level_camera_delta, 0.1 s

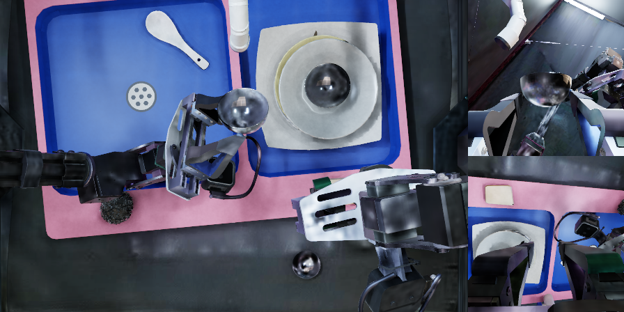R 121 568 -50, -20 98 -4, -96 -20 -18, 26. L 12 590 41, 75 -59 31, -6 -53 -84, 52. Camera 859, 1 100 -1, 100 -1 0

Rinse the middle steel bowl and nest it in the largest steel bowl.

R500500500500500500501 L503506507544465519495
